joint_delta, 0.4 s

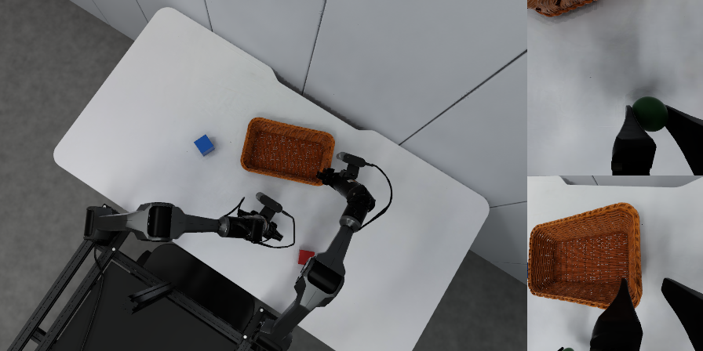R joints -1 131 -102 30 51 -33, 520 -210 90, 29 42 -86, 31 -89 -33, 49. L joints -61 135 -102 15 55 -67, 269 -102 45, 18 0 -98, 1 -100 0, 43. Camera 211 -145 1432, 14 9 -99, 54 -84 0

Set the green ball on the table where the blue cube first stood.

R500500500500500499499 L499496513500489499457
